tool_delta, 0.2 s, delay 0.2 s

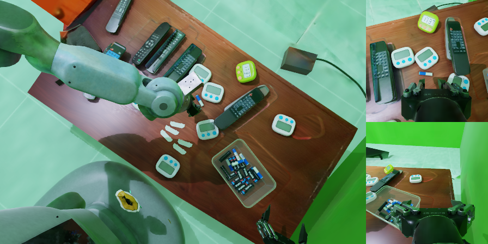R 296 866 -100, 38 58 72, 88 3 -48, 103. L 46 948 244, 32 93 18, 56 -3 -83, 35. Camera 1012, 0 98 19, 100 0 0

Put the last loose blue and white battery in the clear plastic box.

L498486504503500500501
